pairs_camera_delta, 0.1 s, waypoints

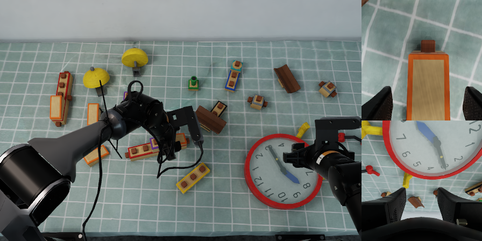R 297 67 749, 3 -14 99, -100 3 3, 47. L -21 50 844, 25 33 91, 24 89 -39, 55. Camera 852, 0 -40 -92

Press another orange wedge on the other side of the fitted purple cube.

R: position x=+2 y=-5 z=-6 rotation rx=+1.4 ry=+0.2 rz=+0.1 grip=+1 | L: position x=-20 y=-21 z=-23 rotation rx=-1.0 ry=-2.7 rz=-4.8 grip=+1
